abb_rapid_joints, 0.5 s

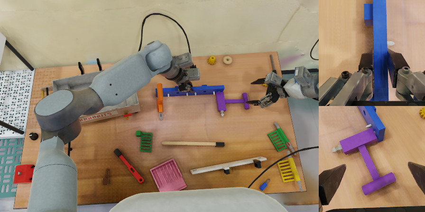R joints 0 15 -55 78 45 -2 -53, 494 -355 97, 29 58 -76, 91 -41 3, 87. L joints -6 -79 56 -58 -28 32 51, 549 -140 40, 0 -50 -87, -100 0 0, 16. Camera 101 26 965, 38 -2 -92, -6 -100 0
T_ROB_R: MoveAbsJ [-0.1,15.3,-55.2,78.2,45.1,-2.5,-53.3], vmax, fine, tool0;
T_ROB_R: g_MoveTo 86.7;
T_ROB_L: MoveAbsJ [-5.6,-79.2,55.8,-57.6,-27.6,32.4,50.9], vmax, fine, tool0;
T_ROB_L: g_MoveTo 16.1;

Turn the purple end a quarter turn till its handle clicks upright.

T_ROB_R: MoveAbsJ [0.2,31.6,-52.4,46.8,35.1,23.4,-78.6], vmax, fine, tool0;
T_ROB_R: g_MoveTo 88.0;
T_ROB_L: g_MoveTo 0.0;
